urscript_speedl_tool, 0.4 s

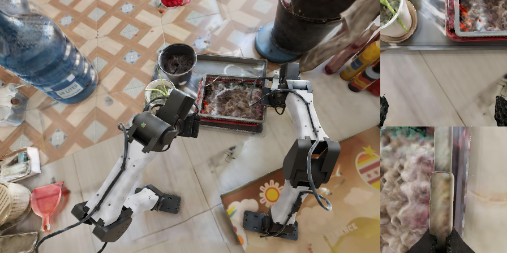R 257 801 398, -16 93 33, 96 22 -16, 6. L -84 623 244, 8 89 45, 98 1 -19, 92. Camera 891, -8 94 34, 100 9 0

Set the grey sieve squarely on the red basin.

speedl(in_tool([0.000, 0.000, -0.001, -0.02, 0.02, 0.00]), a=5) # right
rq_move(255) # right
speedl(in_tool([0.000, 0.000, 0.000, 0.00, 0.00, 0.00]), a=5) # left
rq_move(10) # left
